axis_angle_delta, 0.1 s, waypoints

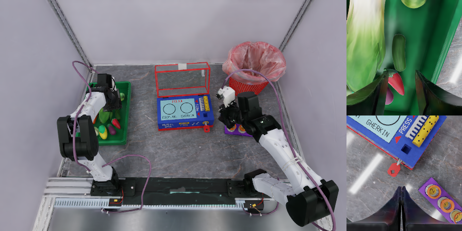R 262 -171 187, 59 49 -64, 63 -78 -1, 0. L 374 333 82, 44 9 -89, 21 -98 0, 39. Camera -159 7 949, 49 3 -87, 1 -100 -3

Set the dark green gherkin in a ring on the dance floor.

right position: 0.0 0.1 0.0; rotation: 0.88 0.41 0.23 0.3
left position: 0.1 0.5 -0.1; rotation: 0.30 -0.59 0.75 1.9; gripper: 3.8
